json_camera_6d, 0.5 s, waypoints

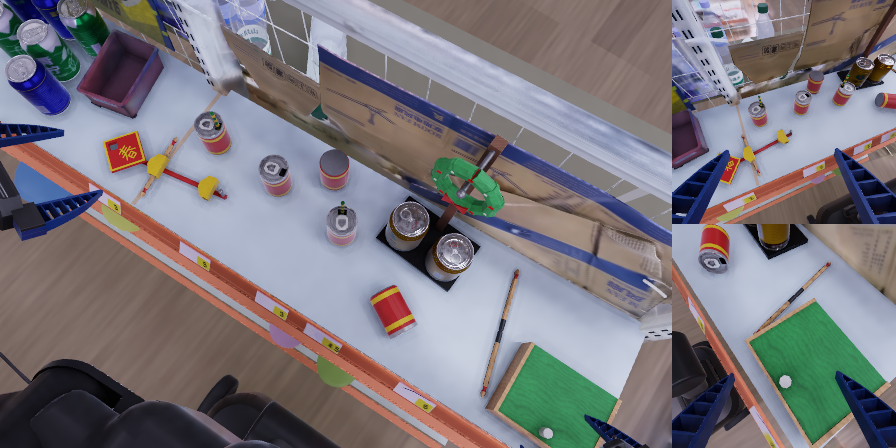R 319 309 693, -25 -35 90, 92 -36 11, 102. L -334 -73 614, 67 -28 69, 60 75 -27, 102. Camera 843, 0 -29 -96
{"right": {"position": [0.319, 0.309, 0.693], "rotation": [-0.291, -0.862, -0.415, 0.925, -0.365, 0.111], "gripper": 0.102}, "left": {"position": [-0.334, -0.073, 0.614], "rotation": [0.438, -0.594, -0.675, 0.599, 0.752, -0.274], "gripper": 0.102}}

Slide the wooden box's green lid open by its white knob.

{"right": {"position": [0.320, 0.314, 0.708], "rotation": [-0.293, -0.863, -0.412, 0.925, -0.365, 0.107], "gripper": 0.084}, "left": {"position": [-0.334, -0.073, 0.614], "rotation": [0.438, -0.594, -0.675, 0.599, 0.752, -0.274], "gripper": 0.102}}
